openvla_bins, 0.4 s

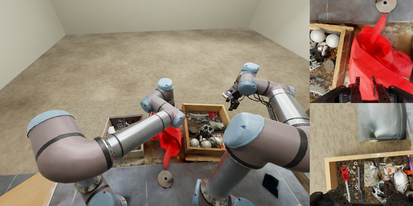R 526 20 920, 1 69 73, -17 72 -68, 82. L 104 108 870, 17 66 73, -98 20 5, 26. Camera 922, -2 -69 -72

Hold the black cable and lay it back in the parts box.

128 128 128 128 128 128 239 217 142 144 85 128 118 76
